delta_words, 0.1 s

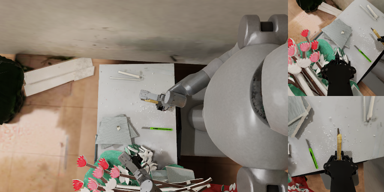R 79 1230 147, -24 97 6, 25 0 97, 17. L -68 1132 -136, -39 82 42, 74 1 68, 0. Camera 1283, 0 99 15, 100 0 0

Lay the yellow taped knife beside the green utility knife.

R right 6 down 13 near 60 ccw 10 close 14 L right 0 tipaway 0
